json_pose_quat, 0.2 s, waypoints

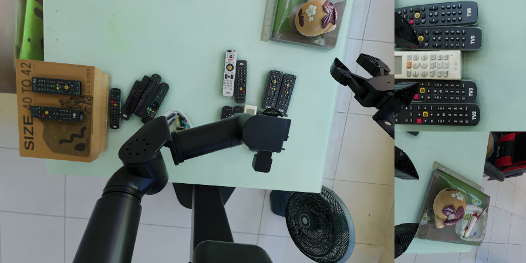R 501 -304 233, 68 18 -71, 26 -97 0, 65. L 282 -106 60, 0 0 -100, 4 100 0, 55. Camera 330 112 788, -13 -2 -99, 10 -100 0
{"right": {"position": [0.501, -0.304, 0.233], "rotation": [0.050, -0.916, -0.122, -0.378], "gripper": 0.065}, "left": {"position": [0.282, -0.106, 0.060], "rotation": [0.002, -0.018, -1.000, 0.001], "gripper": 0.055}}

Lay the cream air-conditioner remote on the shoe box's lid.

{"right": {"position": [0.502, -0.304, 0.234], "rotation": [0.049, -0.916, -0.122, -0.378], "gripper": 0.066}, "left": {"position": [0.282, -0.105, 0.052], "rotation": [0.001, -0.015, -1.000, -0.003], "gripper": 0.057}}
